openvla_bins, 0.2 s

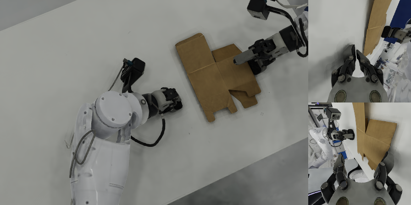R 217 -95 904, -81 43 41, 47 4 88, 103. L 60 -12 929, 69 -21 70, 55 -48 -68, 0. Camera 908, 0 -25 -97

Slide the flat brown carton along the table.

124 129 128 129 128 123 255 128 128 128 128 128 128 0
